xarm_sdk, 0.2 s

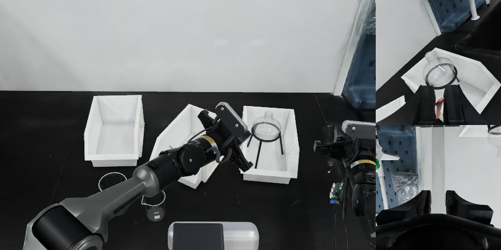R 456 -347 253, 99 -10 -14, 10 99 -1, 17. L 469 -113 240, 71 -65 -29, -70 -61 -37, 6. Camera -193 -2 843, 75 1 -66, 2 -100 0
right.set_servo_cartesian([456.2, -347.5, 252.7, -177.5, 82.1, 176.5])
right.set_gripper_position(149)
left.set_servo_cartesian([468.6, -112.8, 240.2, -128.1, -62.3, -97.6])
left.set_gripper_position(50)

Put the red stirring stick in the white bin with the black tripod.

right.set_servo_cartesian([456.1, -347.5, 252.6, -177.0, 82.1, 177.1])
right.set_gripper_position(0)
left.set_servo_cartesian([463.1, -153.4, 237.9, -123.5, -60.9, -106.0])
left.set_gripper_position(0)
